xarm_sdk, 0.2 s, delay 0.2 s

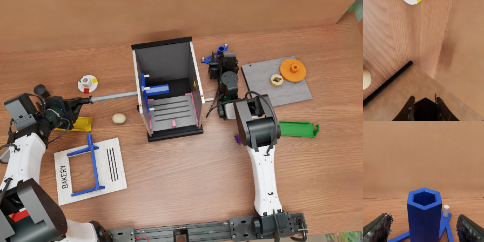R 628 -208 59, 100 -4 -6, -4 -100 -1, 54. L 432 300 157, 69 -44 -57, 65 6 75, 18. Camera 54 -9 947, 34 -2 -94, -9 -100 -1
right.set_servo_cartesian([628.1, -207.7, 58.8, -174.6, -86.3, -7.6])
right.set_gripper_position(496)
left.set_servo_cartesian([432.2, 300.3, 157.3, 126.9, 19.4, 71.4])
left.set_gripper_position(168)

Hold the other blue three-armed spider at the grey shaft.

right.set_servo_cartesian([638.7, -208.6, 53.5, -177.0, -85.6, -4.6])
right.set_gripper_position(500)
left.set_servo_cartesian([432.2, 300.3, 157.2, 127.0, 19.6, 71.4])
left.set_gripper_position(104)
